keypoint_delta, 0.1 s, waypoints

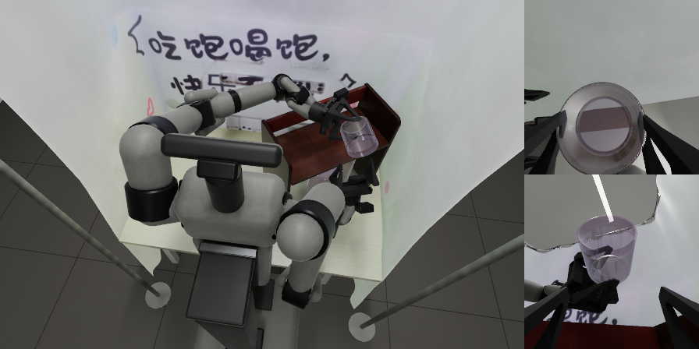R 274 765 527, -5 -93 38, 99 1 16, 89. L 258 673 589, 81 -9 -58, -12 -99 -2, 73. Camera 1112, 0 84 54, 100 0 0

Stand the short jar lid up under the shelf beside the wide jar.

R490472508495502503504503505 L500500499502513501499487501
